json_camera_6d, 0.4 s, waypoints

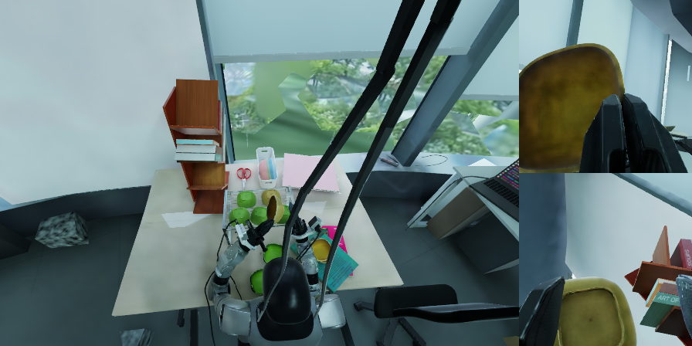R 116 129 786, -32 -92 -21, 4 -24 97, 69. L 39 161 723, 71 -68 -17, 40 58 -71, 2. Camera 1021, -1 -67 -74
{"right": {"position": [0.116, 0.129, 0.786], "rotation": [0.947, -0.299, -0.116, 0.044, -0.239, 0.970], "gripper": 0.069}, "left": {"position": [0.039, 0.161, 0.723], "rotation": [-0.583, -0.438, -0.685, 0.396, 0.583, -0.710], "gripper": 0.002}}

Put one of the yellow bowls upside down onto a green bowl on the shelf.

{"right": {"position": [0.110, 0.150, 0.762], "rotation": [0.954, -0.296, -0.055, -0.038, -0.298, 0.954], "gripper": 0.069}, "left": {"position": [0.039, 0.151, 0.710], "rotation": [-0.681, -0.393, -0.618, 0.397, 0.511, -0.762], "gripper": 0.000}}
